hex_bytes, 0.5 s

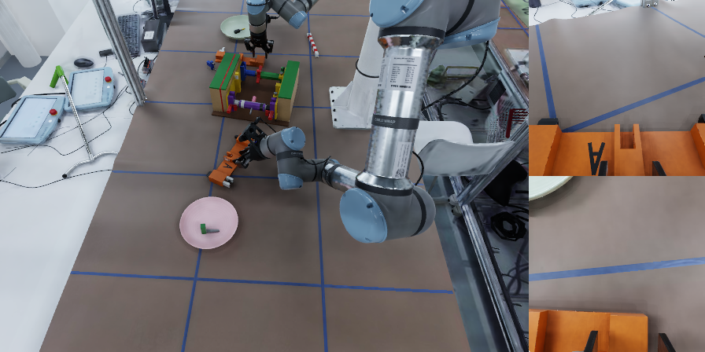R -24 980 1437, 5 97 25, 98 0 -19, 60. L -102 988 790, -63 71 31, 45 1 89, 46. Camera 1026, 0 82 58, 100 0 0

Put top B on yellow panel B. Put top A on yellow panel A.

8037F884F8008008004F3803803851800800800789
